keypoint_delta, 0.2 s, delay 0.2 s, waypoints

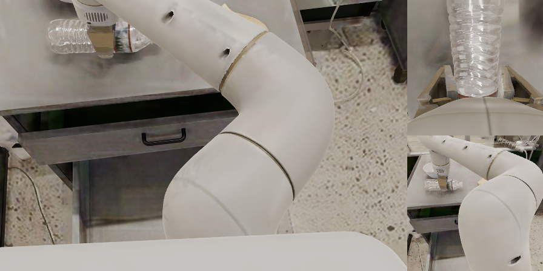R -183 631 506, -12 98 16, -1 -17 99, 63. Camera 665, 0 90 43, 100 0 0

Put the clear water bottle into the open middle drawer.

R514460478501493541502506461
